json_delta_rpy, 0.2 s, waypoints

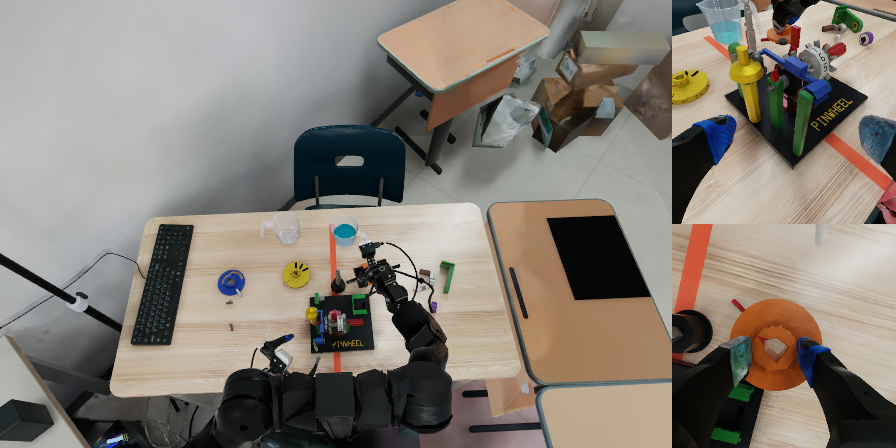R 415 -107 65, 48 12 -87, 28 -96 2, 33. L 176 84 114, 72 -65 -25, -67 -74 1, 91. Camera -87 -10 1242, 50 0 -87, -3 -100 -2

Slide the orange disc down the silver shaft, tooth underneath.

{"right": {"position": {"x": -0.4, "y": 20.0, "z": 54.9}, "rotation": {"roll": 1.1, "pitch": -1.2, "yaw": -1.0}, "grip": 0.20}, "left": {"position": {"x": 44.5, "y": -14.4, "z": 37.8}, "rotation": {"roll": 2.3, "pitch": 2.2, "yaw": 7.4}, "grip": 1.00}}
